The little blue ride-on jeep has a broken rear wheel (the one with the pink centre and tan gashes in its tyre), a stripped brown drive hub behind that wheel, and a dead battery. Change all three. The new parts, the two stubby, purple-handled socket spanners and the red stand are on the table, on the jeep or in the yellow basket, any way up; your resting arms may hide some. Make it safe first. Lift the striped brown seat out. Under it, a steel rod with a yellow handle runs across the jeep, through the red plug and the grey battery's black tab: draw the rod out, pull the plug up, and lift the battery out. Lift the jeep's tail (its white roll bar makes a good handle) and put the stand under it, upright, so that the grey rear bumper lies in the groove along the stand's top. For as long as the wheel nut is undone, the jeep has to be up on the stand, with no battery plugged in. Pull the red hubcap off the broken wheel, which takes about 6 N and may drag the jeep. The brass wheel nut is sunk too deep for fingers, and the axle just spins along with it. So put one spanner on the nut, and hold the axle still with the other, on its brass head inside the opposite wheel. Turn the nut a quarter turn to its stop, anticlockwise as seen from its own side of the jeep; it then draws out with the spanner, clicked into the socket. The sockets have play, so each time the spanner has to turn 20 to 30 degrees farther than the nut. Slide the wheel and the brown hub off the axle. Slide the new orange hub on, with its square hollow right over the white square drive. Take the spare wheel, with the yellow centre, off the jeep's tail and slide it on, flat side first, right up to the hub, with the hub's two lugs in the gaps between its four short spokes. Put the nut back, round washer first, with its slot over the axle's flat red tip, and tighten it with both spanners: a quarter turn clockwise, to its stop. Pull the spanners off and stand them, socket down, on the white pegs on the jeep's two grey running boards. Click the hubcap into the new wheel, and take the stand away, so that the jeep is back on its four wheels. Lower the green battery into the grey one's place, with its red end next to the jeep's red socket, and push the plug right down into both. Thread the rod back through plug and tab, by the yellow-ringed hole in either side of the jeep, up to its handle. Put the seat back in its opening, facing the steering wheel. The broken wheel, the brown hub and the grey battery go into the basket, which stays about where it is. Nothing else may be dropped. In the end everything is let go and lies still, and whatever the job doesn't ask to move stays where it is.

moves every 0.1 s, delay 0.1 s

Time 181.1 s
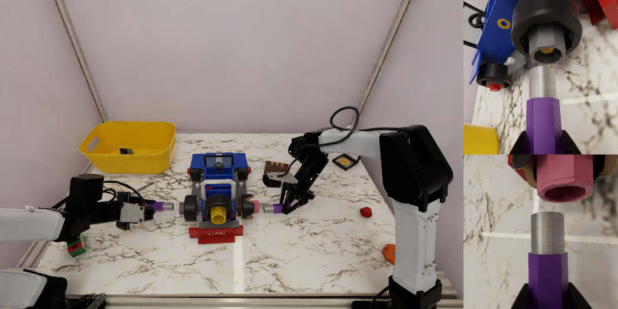C540 R539647361451580465491535593029 L440643360570552549501567426029

R490499513516503499490 L507508497480497501490
R491498510515502499490 L508506500482497501490
R489495509515502500490 L509504501483497501490
R489494509515502500490 L509504501484497501490
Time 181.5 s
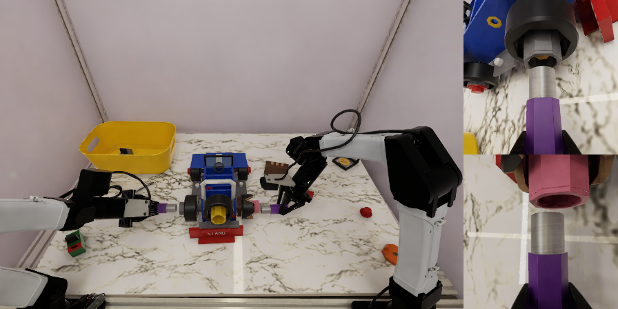C540 R538648362451583472492528596029 L442644360570559541502555417029

R491495508513502500490 L508503500485497501490
R492494508512502499490 L507502501486497501490
R494494509510502499490 L505502501489498501490
R496494508508502499490 L505502501491498501490
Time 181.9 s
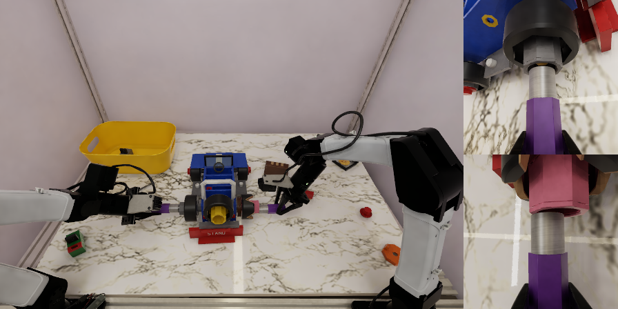C540 R536648362451584476492523597029 L444645360570562535503547412029

R496494507507502500490 L504502500493498501490
R496494506507501500490 L504501500495499500490
R496494506507501500490 L503499502496499500490
R497494506506501500490 L503499503497499500490
